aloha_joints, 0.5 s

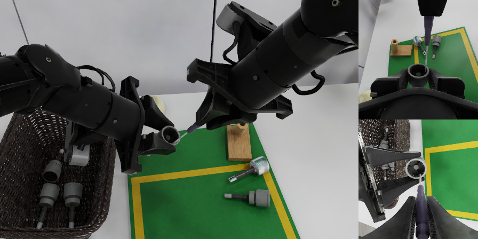R joints 23 91 -77 24 55 18, 342 -95 243, 27 49 -83, -3 -86 -51, 10. L joints -30 113 -86 -51 44 -76, 380 -38 168, 17 -68 -71, -96 5 -28, 32. Camera 5 -9 583, 70 -10 -71, -14 -99 0
[-0.516, 1.969, -1.499, -0.894, 0.776, -1.330, 0.32, 0.396, 1.595, -1.345, 0.411, 0.960, 0.310, 0.10]

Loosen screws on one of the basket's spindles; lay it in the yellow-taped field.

[-0.516, 1.974, -1.500, -0.880, 0.769, -1.345, 0.00, 0.393, 1.594, -1.347, 0.431, 0.936, 1.412, 0.00]
